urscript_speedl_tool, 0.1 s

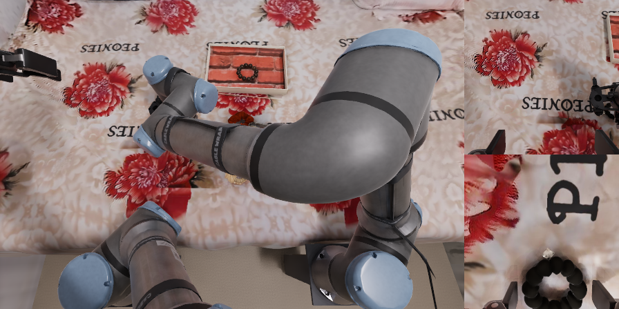R -129 741 398, 18 98 -6, -2 6 100, 75. L -375 344 308, -2 88 47, 100 1 3, 88. Camera 763, 0 92 39, 100 0 0

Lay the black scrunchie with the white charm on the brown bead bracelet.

speedl(in_tool([0.000, 0.000, 0.000, 0.00, 0.00, 0.00]), a=5) # right
rq_move(151) # right
speedl(in_tool([0.000, 0.000, 0.000, 0.00, 0.00, 0.00]), a=5) # left
rq_move(0) # left
